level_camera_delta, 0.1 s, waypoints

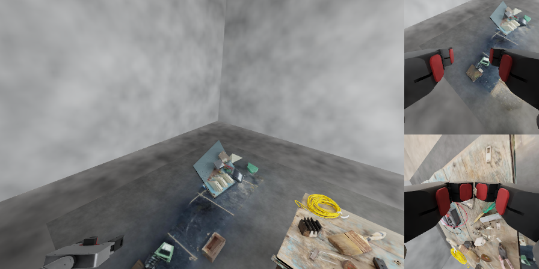R 953 765 112, 41 88 25, -78 48 -40, 2. L -439 832 580, -4 67 74, 100 3 3, 106. Base. Camera 824, 1 40 92, 100 -3 0

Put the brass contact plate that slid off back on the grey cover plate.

R502502505498503502499 L500500500500500500500 B500500500
